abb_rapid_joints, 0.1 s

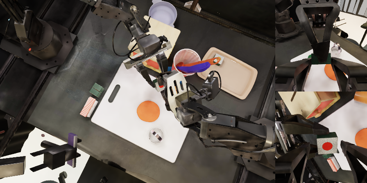R joints 11 0 23 -44 45 166, 12 -21 174, 39 54 -74, -46 -58 -67, 57. L joints 23 11 27 -88 53 121, 20 -11 163, -56 -74 -38, -79 61 0, 35. Camera -137 -9 707, 18 8 -98, 43 -90 0
T_ROB_R: MoveAbsJ [10.8,-0.1,23.4,-43.7,44.6,165.9], vmax, fine, tool0;
T_ROB_R: g_MoveTo 57.3;
T_ROB_L: MoveAbsJ [22.7,11.0,27.0,-87.6,52.9,121.0], vmax, fine, tool0;
T_ROB_L: g_MoveTo 35.4;

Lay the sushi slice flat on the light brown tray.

T_ROB_R: MoveAbsJ [10.7,-0.2,23.8,-43.5,44.3,165.3], vmax, fine, tool0;
T_ROB_R: g_MoveTo 17.1;
T_ROB_L: g_MoveTo 0.0;
